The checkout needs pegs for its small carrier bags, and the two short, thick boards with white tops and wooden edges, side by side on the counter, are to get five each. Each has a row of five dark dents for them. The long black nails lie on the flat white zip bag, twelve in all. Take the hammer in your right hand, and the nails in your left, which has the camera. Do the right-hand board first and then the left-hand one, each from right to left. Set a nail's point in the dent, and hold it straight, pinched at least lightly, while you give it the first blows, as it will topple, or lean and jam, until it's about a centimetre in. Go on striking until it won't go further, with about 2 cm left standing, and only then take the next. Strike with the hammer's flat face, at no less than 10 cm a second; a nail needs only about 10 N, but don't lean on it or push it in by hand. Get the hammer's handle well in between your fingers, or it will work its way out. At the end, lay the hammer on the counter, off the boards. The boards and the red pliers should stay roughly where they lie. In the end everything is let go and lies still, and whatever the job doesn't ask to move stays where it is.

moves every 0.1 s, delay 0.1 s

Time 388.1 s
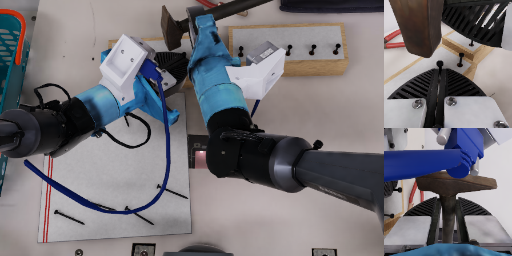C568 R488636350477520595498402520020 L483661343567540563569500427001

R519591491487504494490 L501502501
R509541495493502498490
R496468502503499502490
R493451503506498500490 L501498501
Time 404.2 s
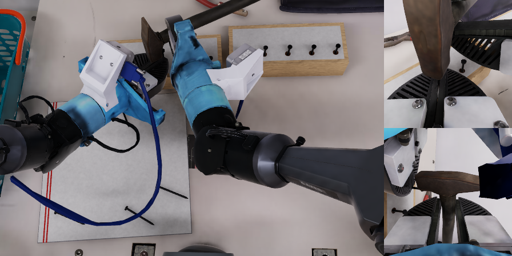C568 R479641349469525592496403525020 L474659343558539572578500437001

R509526498497502497490 L500503500
R519589492488503493490 L500505500
R509540496494501497490 L500505500
R496467503504499502490 L499504500
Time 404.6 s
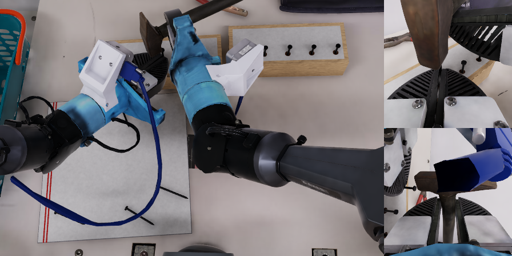C568 R480644349470526592496403526020 L474660343558539572578500438001

R494451505507499500490
R496460504507500502490
R509526498498502498490 L500502500
R518589492488503493490 L500504500
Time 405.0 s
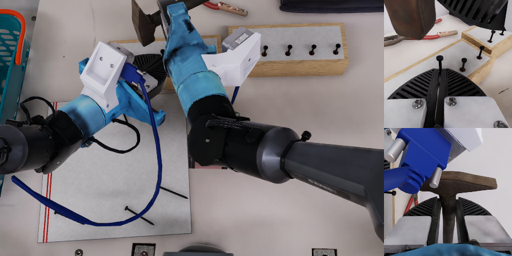C568 R478634351468521592497402521020 L474660343557539572578500438001

R508540496494501496490 L500503500
R495467502504499502490 L500503500
R494451504507498500490
R497460504506500502490
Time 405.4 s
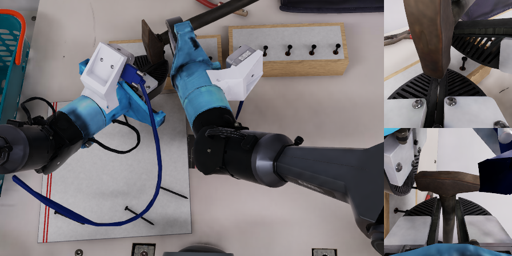C568 R479642350470526592495403526020 L474661343558539572578500437001

R501481502504501501490
R503498501
R503502501
R503501501
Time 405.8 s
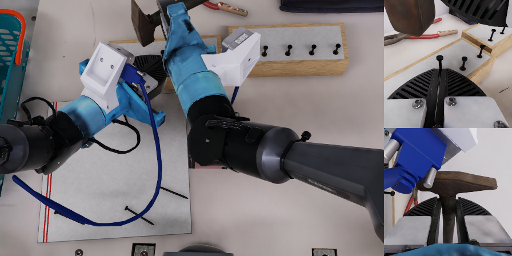C568 R478634351468521592497402521020 L474661343558539572578500437001

R503501501
R502501500
R502501500
hold
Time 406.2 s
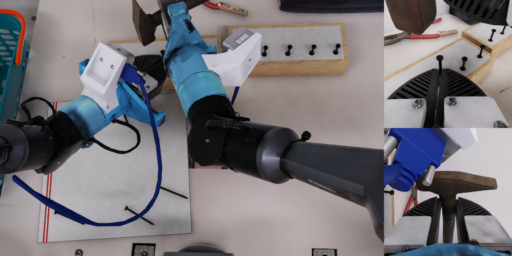C568 R478634351469521593497402521020 L474661343558539572578500438001

hold
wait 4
L500501500502500499499
L499500499504500498499
L499500499505500497499
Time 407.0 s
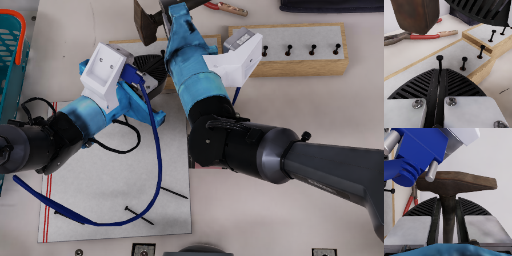C568 R478634351470521593497402521020 L474661343558538572578499438001

L499500498506500497499
L499499498506500497499
L499499498505500497499
L499499498504501498499
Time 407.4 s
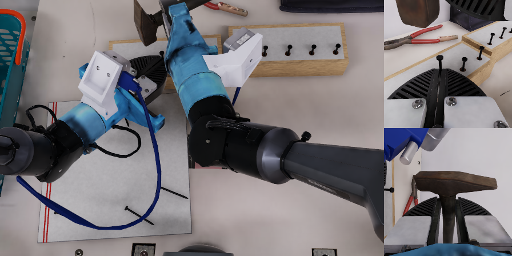C568 R478634351470521593497402521020 L473661343559531574578500438001

L500499498503501499499
hold
hold
hold
